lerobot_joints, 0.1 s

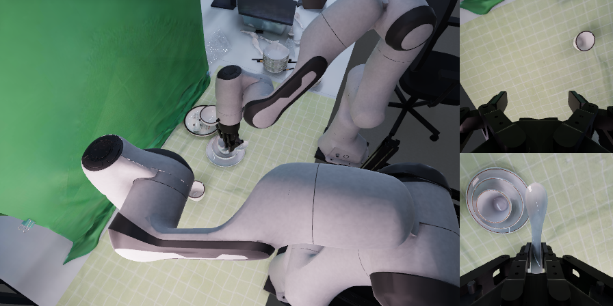R joints 19 -2 18 -138 12 137 96, 377 17 202, -6 12 -99, -92 38 10, 15. L joints 7 -25 5 -133 2 108 -15, 411 396 372, 0 0 -100, -32 -95 0, 85. Camera 134 501 1061, 23 -46 -86, -90 -45 0
{"right_j1.pos": 19.4, "right_j2.pos": -2.0, "right_j3.pos": 18.3, "right_j4.pos": -138.3, "right_j5.pos": 12.4, "right_j6.pos": 137.4, "right_j7.pos": 96.3, "right_grip.pos": 18, "left_j1.pos": 7.1, "left_j2.pos": -24.8, "left_j3.pos": 5.2, "left_j4.pos": -133.0, "left_j5.pos": 2.3, "left_j6.pos": 108.5, "left_j7.pos": -15.3, "left_grip.pos": 100}

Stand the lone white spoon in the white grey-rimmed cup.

{"right_j1.pos": 18.7, "right_j2.pos": -6.6, "right_j3.pos": 15.1, "right_j4.pos": -143.5, "right_j5.pos": 25.9, "right_j6.pos": 142.9, "right_j7.pos": 79.0, "right_grip.pos": 1, "left_j1.pos": 7.1, "left_j2.pos": -24.8, "left_j3.pos": 5.2, "left_j4.pos": -133.0, "left_j5.pos": 2.3, "left_j6.pos": 108.5, "left_j7.pos": -15.3, "left_grip.pos": 100}
